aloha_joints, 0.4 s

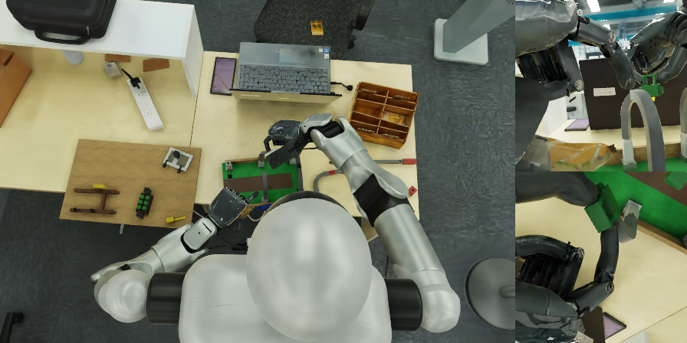R joints -73 5 65 -29 35 31 -33, 434 7 169, -38 24 -89, 51 86 1, 20, tips 28 112 124, 18 138 134, 2 107 74, -19 110 78, -39 109 74. L joints -16 27 -58 -93 -75 29 11, 291 73 144, 53 -45 -72, -65 33 -68, 52, tips 55 -103 120, 62 -161 129, 28 -105 67, 7 -114 72, -12 -119 68. Camera -21 46 1323, 33 1 -94, 3 -100 0
[-0.281, 0.474, -1.009, -1.632, -1.315, 0.499, 0.197, 0.54, 0.055, -0.103, 0.120, 0.062, -0.161, 0.129, 0.028, -0.105, 0.067, 0.007, -0.114, 0.072, -0.012, -0.119, 0.068, -1.275, 0.086, 1.128, -0.505, 0.614, 0.544, -0.576, 0.22, 0.028, 0.112, 0.124, 0.018, 0.138, 0.134, 0.002, 0.107, 0.074, -0.019, 0.110, 0.078, -0.039, 0.109, 0.074]

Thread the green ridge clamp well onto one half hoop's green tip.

[-0.281, 0.474, -1.009, -1.632, -1.315, 0.499, 0.197, 0.60, 0.055, -0.103, 0.120, 0.062, -0.161, 0.129, 0.028, -0.105, 0.067, 0.007, -0.114, 0.072, -0.012, -0.119, 0.068, -1.275, 0.086, 1.128, -0.504, 0.614, 0.544, -0.577, 0.37, 0.027, 0.109, 0.126, 0.018, 0.143, 0.135, 0.002, 0.107, 0.074, -0.019, 0.110, 0.078, -0.039, 0.109, 0.074]
